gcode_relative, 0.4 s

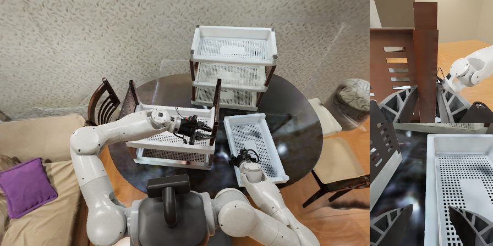R 369 -370 112, 75 -1 -67, -1 -100 0, 49. L 361 -196 396, -21 -93 -29, -97 24 -5, 22. Camera -152 -41 1256, 56 -4 -82, -10 -99 -2

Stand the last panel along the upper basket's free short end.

T1 G91 G1 X0.0 Y0.0 Z0.0 A0.0 B0.0 C0.0 S49.5
T2 G91 G1 X-2.8 Y-4.5 Z-2.3 A-0.6 B1.8 C1.0 S0.0
